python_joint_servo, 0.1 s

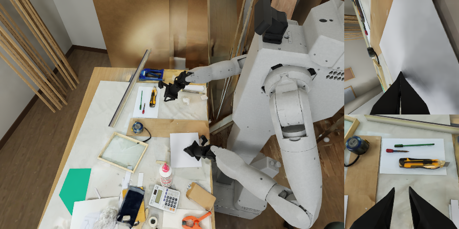R joints -4 -31 30 110 -67 -53 -45, 530 -133 91, 54 14 -83, 19 -98 -4, 33. L joints -31 36 -24 -117 -70 16 22, 342 159 14, 73 -25 -63, -59 22 -78, 0. Camera 293 750 1195, 12 -57 -82, -98 -22 0
right.servo_j([-0.078, -0.539, 0.525, 1.911, -1.165, -0.929, -0.780])
right.gripper.move(0.033)
left.servo_j([-0.543, 0.633, -0.413, -2.044, -1.227, 0.277, 0.376])
left.gripper.move(0.000)

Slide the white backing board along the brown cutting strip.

right.servo_j([-0.294, -0.298, 0.681, 1.673, -1.165, -0.914, -0.923])
right.gripper.move(0.032)
left.servo_j([-0.566, 0.641, -0.415, -2.037, -1.227, 0.279, 0.379])
